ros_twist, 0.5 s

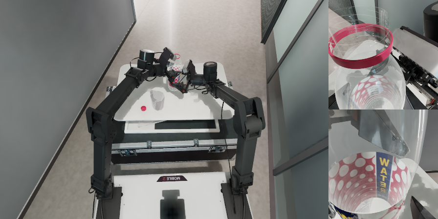R 495 -44 208, 35 92 -19, 93 -36 -2, 87. L 497 -43 271, 46 -80 -39, -87 -50 0, 63. Camera -161 13 904, 55 1 -83, -3 -100 -3

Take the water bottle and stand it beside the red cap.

right_twist: {linear: {x: -0.043, y: -0.113, z: 0.022}, angular: {x: 0.00, y: 0.00, z: 0.00}}
right_gripper: {position: 0.088}
left_twist: {linear: {x: 0.000, y: 0.023, z: 0.001}, angular: {x: 0.00, y: -0.01, z: 0.05}}
left_gripper: {position: 0.057}
